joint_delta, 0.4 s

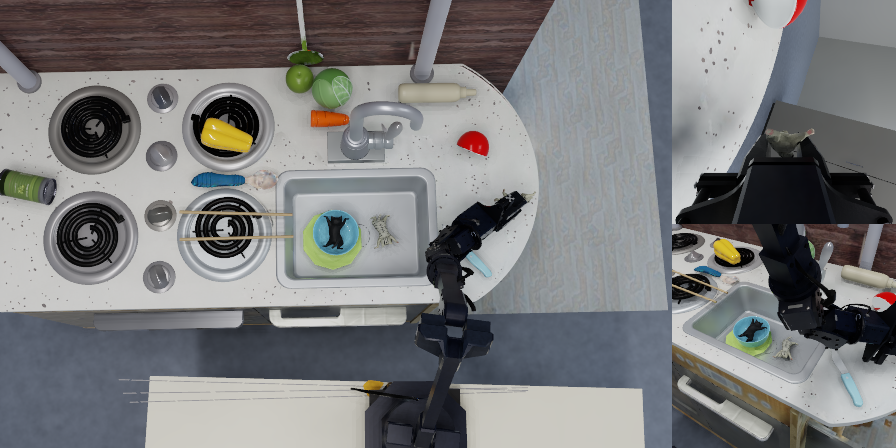R joints -8 26 39 -125 54 60, 344 -158 57, 57 -75 -32, 32 -16 94, 23. Camera 75 113 1321, 19 0 -98, -1 -100 -1

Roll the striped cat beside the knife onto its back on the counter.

R549549431631579773494
